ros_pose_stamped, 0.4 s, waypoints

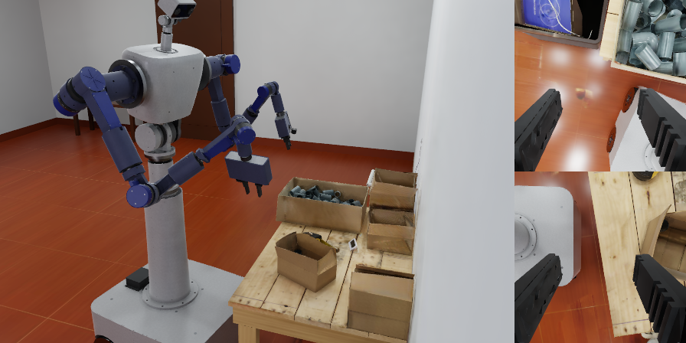R 447 -73 283, -1 35 -94, 100 1 -1, 41. L 289 532 268, 25 10 -96, 36 -93 -1, 44. Base. Head 0 40. Camera 1177 -1343 893, -46 82 -34, 87 49 0
right_pose: {position: {x: 0.4466, y: -0.0735, z: 0.2833}, orientation: {x: -0.694, y: -0.698, z: -0.121, w: 0.128}}
right_gripper: {position: 0.0406}
left_pose: {position: {x: 0.2888, y: 0.5319, z: 0.2682}, orientation: {x: -0.974, y: -0.181, z: -0.133, w: 0.028}}
left_gripper: {position: 0.0442}
base: {forward: 0.0000, left: 0.0000, turn_left: 0.000}
head: {pan: -0.001, tilt: 0.692}

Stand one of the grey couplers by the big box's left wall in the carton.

right_pose: {position: {x: 0.4464, y: -0.0735, z: 0.2831}, orientation: {x: -0.694, y: -0.698, z: -0.121, w: 0.128}}
right_gripper: {position: 0.0399}
left_pose: {position: {x: 0.2886, y: 0.5320, z: 0.2681}, orientation: {x: -0.974, y: -0.183, z: -0.131, w: 0.029}}
left_gripper: {position: 0.0439}
base: {forward: 0.0197, left: -0.0029, turn_left: -0.005}
